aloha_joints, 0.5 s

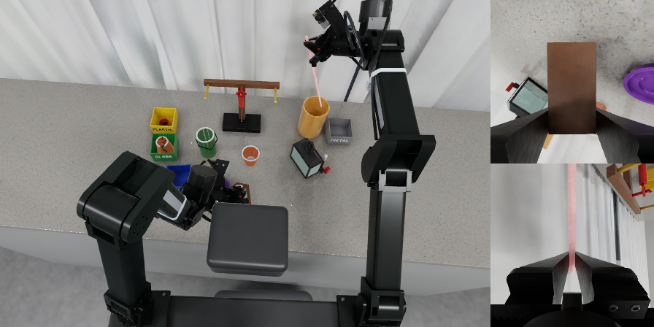R joints 0 146 150 -43 -43 -28, 636 -138 328, 56 66 -50, -75 66 2, 7. L joints -25 113 30 36 18 -17, 313 43 83, 45 -56 -69, 36 82 -44, 42. Camera -17 17 920, 45 1 -89, 2 -100 0
[-0.438, 1.979, 0.528, 0.636, 0.321, -0.299, 0.50, 0.000, 2.542, 2.619, -0.751, -0.748, -0.490, 0.08]

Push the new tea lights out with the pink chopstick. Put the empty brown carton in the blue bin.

[-0.366, 2.063, 0.457, 0.936, 0.494, -0.044, 0.38, 0.039, 2.177, 1.903, -0.333, -0.840, -0.459, 0.00]
